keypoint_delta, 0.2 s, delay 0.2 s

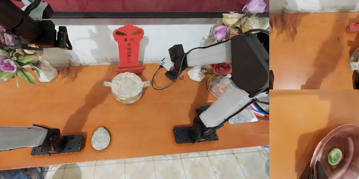R 255 536 465, 15 88 46, 66 -43 62, 5. L -273 249 334, -1 88 47, 100 -1 5, 98. Camera 566, 2 84 54, 100 -3 0

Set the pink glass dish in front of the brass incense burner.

R493474422500495511491498505 L500500500
